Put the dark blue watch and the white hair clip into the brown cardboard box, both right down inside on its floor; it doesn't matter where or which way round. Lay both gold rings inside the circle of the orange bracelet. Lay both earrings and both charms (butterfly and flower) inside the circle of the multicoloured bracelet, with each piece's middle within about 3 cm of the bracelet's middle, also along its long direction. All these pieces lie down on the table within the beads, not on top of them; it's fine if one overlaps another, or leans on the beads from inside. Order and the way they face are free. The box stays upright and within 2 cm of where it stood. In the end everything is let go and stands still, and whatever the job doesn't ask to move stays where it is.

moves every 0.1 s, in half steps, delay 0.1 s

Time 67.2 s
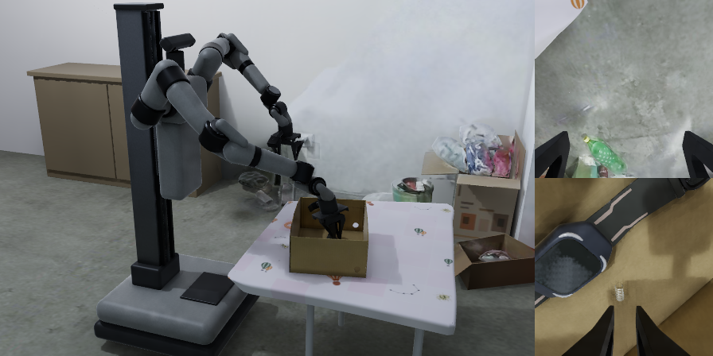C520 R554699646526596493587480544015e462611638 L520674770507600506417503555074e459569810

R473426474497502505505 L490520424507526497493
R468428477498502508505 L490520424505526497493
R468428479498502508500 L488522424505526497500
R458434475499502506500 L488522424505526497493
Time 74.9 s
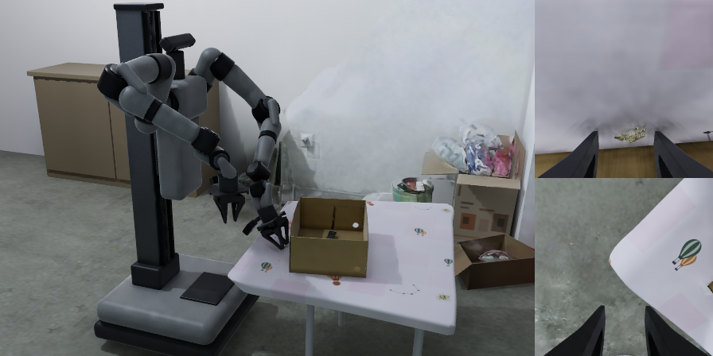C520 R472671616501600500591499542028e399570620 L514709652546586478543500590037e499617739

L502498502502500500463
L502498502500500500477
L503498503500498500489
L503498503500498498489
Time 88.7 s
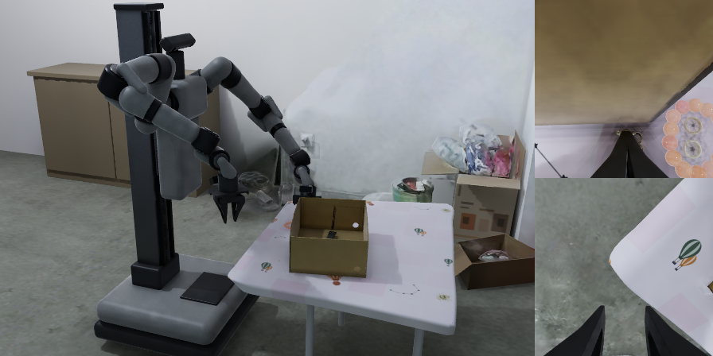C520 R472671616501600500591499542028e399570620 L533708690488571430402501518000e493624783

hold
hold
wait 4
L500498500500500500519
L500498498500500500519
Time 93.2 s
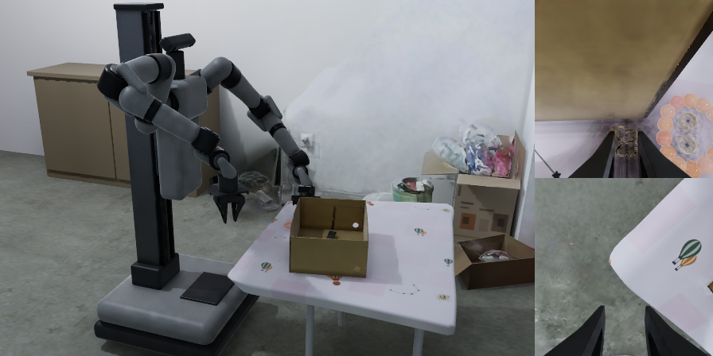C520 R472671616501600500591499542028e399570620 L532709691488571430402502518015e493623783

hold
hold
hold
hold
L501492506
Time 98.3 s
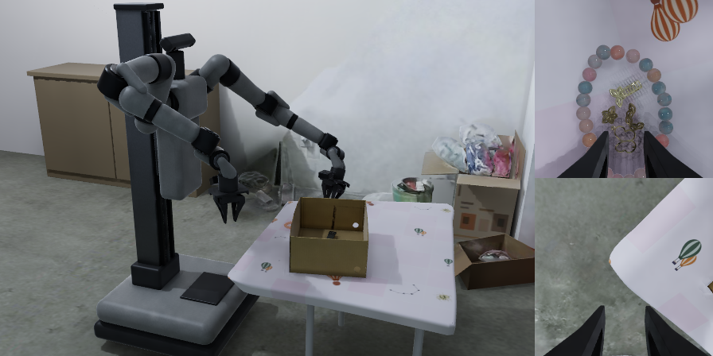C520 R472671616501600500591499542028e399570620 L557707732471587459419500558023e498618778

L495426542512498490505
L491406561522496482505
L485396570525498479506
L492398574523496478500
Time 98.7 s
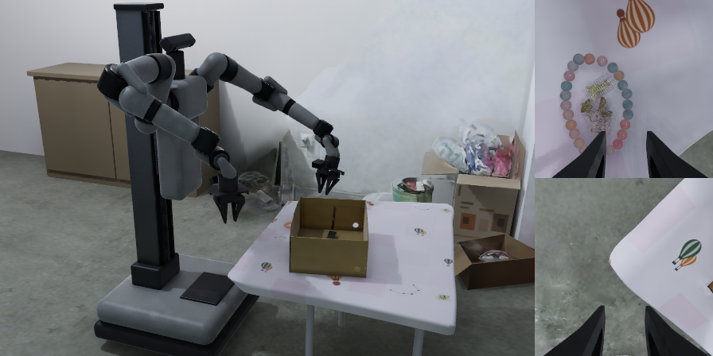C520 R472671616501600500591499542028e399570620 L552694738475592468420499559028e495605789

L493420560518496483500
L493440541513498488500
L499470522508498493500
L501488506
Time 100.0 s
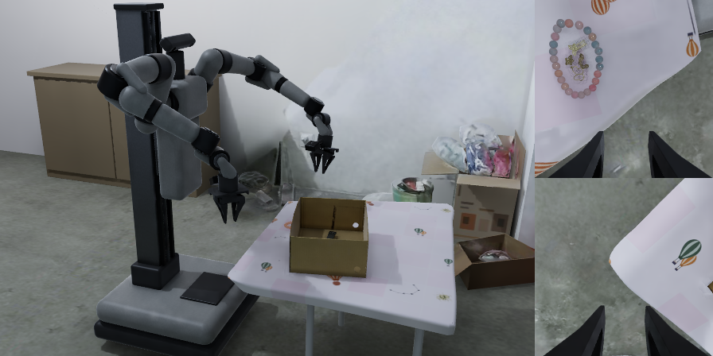C520 R472671616501600500591499542028e399570620 L550680748485597479419500558030e488589798

hold
hold
hold
hold
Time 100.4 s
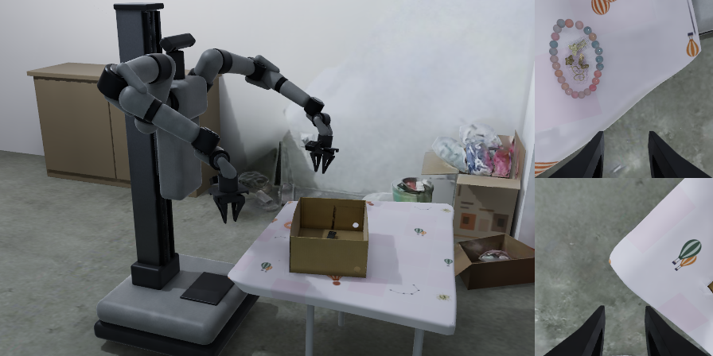C520 R472671616501600500591499542028e399570620 L550680748485597479419500558030e488589798

hold
hold
hold
hold
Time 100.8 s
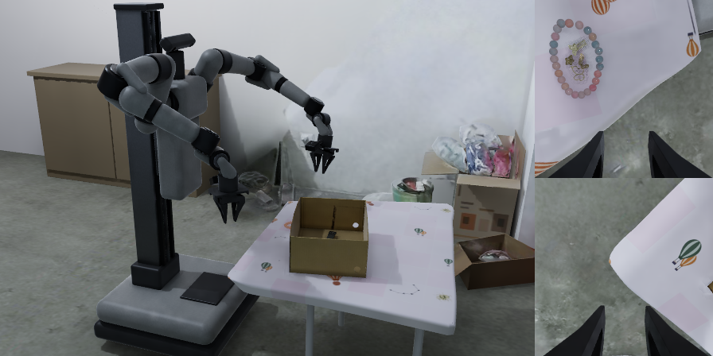C520 R472671616501600500591499542028e399570620 L550680748485597479419500558030e488589798

done
